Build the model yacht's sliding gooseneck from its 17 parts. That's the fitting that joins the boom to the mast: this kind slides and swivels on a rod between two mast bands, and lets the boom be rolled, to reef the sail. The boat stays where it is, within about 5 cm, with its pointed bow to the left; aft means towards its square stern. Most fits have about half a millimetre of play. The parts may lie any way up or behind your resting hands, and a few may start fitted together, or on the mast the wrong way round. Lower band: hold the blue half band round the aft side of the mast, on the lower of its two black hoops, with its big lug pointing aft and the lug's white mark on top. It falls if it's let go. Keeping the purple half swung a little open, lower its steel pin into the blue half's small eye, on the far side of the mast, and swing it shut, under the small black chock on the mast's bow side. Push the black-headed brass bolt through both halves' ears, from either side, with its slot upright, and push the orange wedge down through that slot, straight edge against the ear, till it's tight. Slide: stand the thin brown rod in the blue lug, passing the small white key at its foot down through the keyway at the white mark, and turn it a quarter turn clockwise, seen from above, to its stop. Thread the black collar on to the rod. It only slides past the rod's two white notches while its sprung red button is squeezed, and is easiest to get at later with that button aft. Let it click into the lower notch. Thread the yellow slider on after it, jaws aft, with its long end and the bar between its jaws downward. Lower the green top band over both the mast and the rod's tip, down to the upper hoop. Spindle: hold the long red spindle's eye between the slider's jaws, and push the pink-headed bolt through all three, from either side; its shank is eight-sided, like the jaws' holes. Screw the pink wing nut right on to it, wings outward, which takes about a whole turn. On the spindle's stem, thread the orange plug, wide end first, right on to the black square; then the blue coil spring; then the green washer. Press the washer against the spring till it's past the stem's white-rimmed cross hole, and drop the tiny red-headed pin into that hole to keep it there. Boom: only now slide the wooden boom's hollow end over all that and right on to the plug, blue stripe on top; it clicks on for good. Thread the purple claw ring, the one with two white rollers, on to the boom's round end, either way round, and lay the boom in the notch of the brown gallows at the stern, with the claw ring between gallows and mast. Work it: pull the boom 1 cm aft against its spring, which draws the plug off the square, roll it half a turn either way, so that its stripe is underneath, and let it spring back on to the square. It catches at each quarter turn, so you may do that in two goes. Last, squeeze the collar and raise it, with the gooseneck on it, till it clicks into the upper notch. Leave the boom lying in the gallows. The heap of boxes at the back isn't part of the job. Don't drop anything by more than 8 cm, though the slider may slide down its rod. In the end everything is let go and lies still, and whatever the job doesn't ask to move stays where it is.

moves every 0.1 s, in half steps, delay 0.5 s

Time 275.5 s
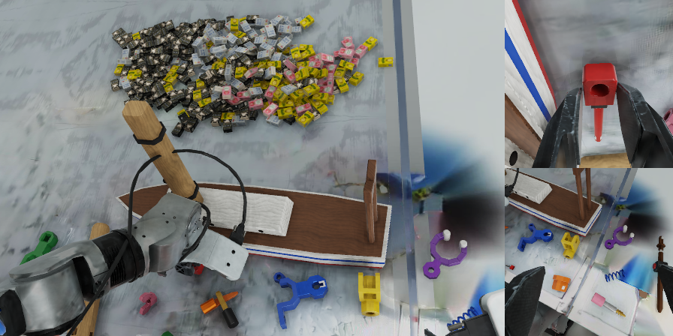C554 R525629291478558578597504524082e502613227 L438681334478597509464501407022e425611297

L498502496
L498502496
hold
hold
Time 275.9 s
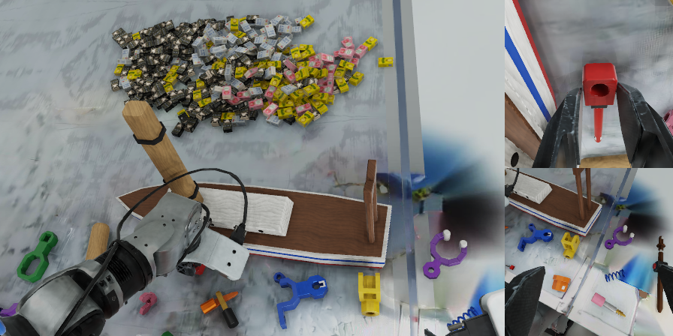C554 R525629291478558578597504524082e502613227 L438681333479597509464500407022e427614293

hold
L502502498
hold
hold
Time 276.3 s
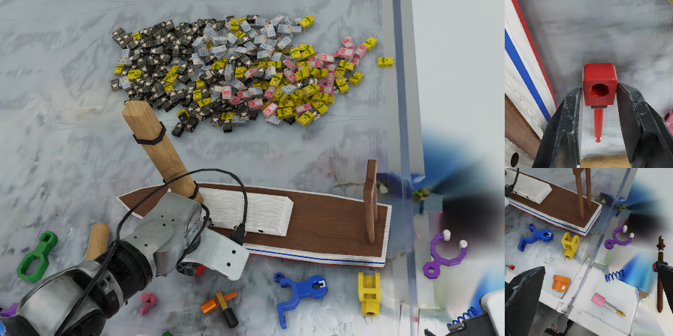C554 R525629291478558578597504524082e502613227 L438681333479597509464500407022e427614293

L498482496
L495460495
L482448484506508501490
L469444479514514500490
L469452477516516500490
L465440474520526500490
L450432466520532502490
L446428472520540502490
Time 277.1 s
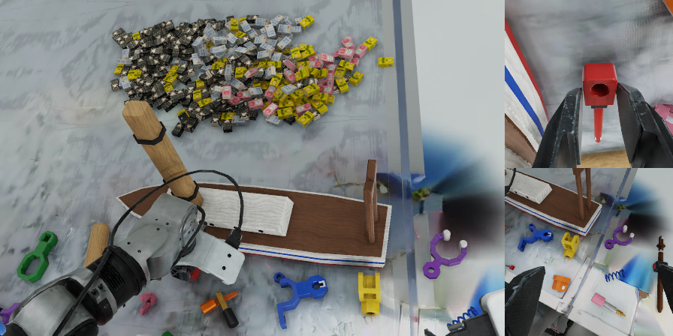C554 R525629291478558578597504524082e502613227 L436679331477597505464497407022e423617290

L466432488520544500490
L480446502514544498490
L485458508510544501490e438462503
L494472517506544501490e450460516
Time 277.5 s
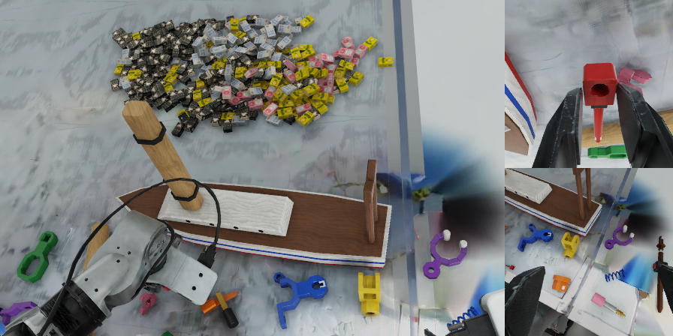C554 R525629291478558578597504524082e502613227 L426672324476596513455501411022e410621281

L496484517502544502490
L504500518498542500490
L500510518494542501490
L496524517490540501490
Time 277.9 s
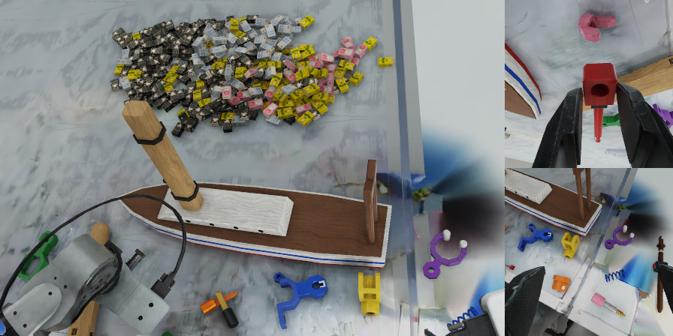C554 R525629291478558578597504524082e502613227 L417662321478593528434507425022e394618275

L489534511488540503490
L484548502486538504490
L479552496484536504490
L479540496488524503490
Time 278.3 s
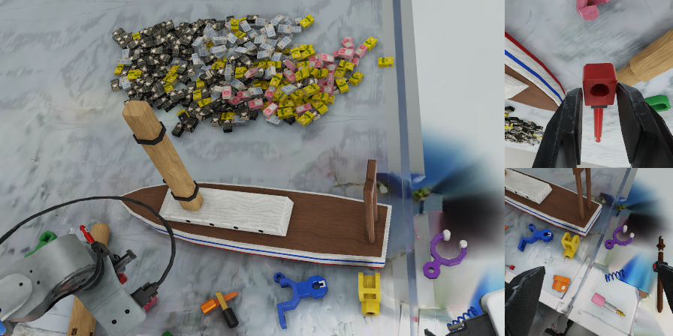C554 R525629291478558578597504524082e502613227 L416660324484593534416506445022e387612278

L479530494490516501490
L479524496494510501490
L478522499496510502490
L480518500496508502490
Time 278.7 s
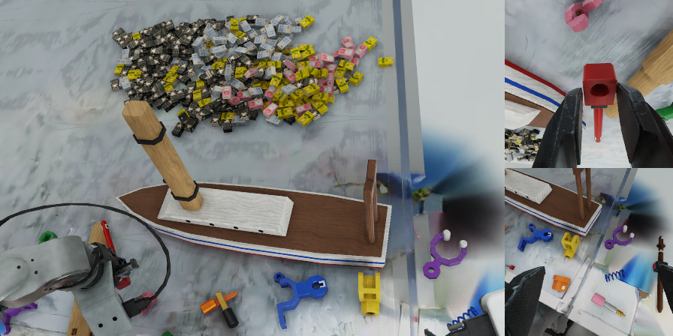C554 R525629291478558578597504524082e502613227 L415667325491595531406502467022e386608281

L482512502498506502490
L484508504498504502490
L486506504
L486506504500502502490
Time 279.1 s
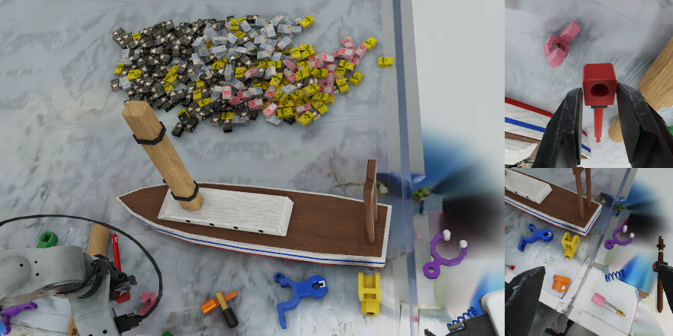C554 R525629291478558578597504524082e502613227 L413673322494597525402500478022e386607282

L489504505500502500490
L488506503
L489504505500500500490
L489500509
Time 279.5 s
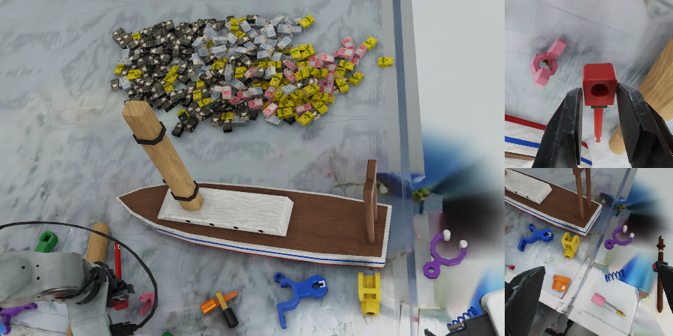C554 R525629291478558578597504524082e502613227 L411676321495597522401498483022e386607283

L491498509
L493496511
L493494511
L493494509
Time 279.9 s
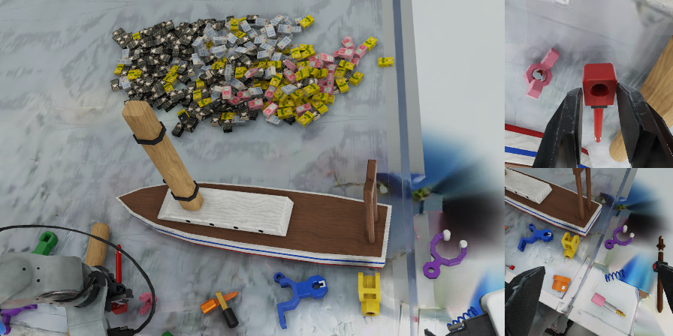C554 R525629291478558578597504524082e502613227 L411678320495598521401498486022e386607283

L493494511
L493494511
L493494511
L493494511
